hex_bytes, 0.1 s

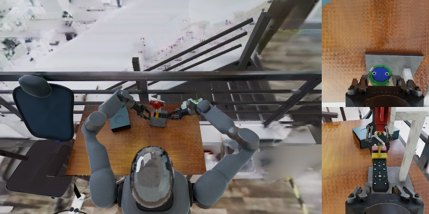R 50 1143 664, -77 63 13, 18 2 98, 37. L -104 1191 692, 65 75 -13, 17 2 98, 52. Camera 1268, -1 84 55, 100 1 0

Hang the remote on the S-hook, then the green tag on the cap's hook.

800800800800800800FFF8187FD819800800800E51
